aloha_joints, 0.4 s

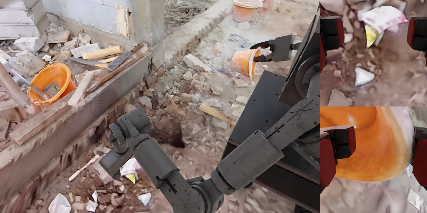R joints 70 -46 -52 -29 129 55 -149, 343 -883 122, 83 -14 -53, 21 -81 55, 69. L joints -117 -57 122 -84 -50 75 -11, 549 436 130, 23 -25 -94, -25 -95 20, 106. Camera 135 823 1058, 37 -61 -70, -84 -54 2
[-2.049, -0.987, 2.127, -1.461, -0.874, 1.307, -0.192, 1.00, 1.225, -0.797, -0.905, -0.504, 2.247, 0.958, -2.602, 0.65]

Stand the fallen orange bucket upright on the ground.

[-2.049, -0.987, 2.127, -1.461, -0.874, 1.307, -0.192, 1.00, 1.227, -0.798, -0.903, -0.502, 2.250, 0.960, -2.610, 0.26]
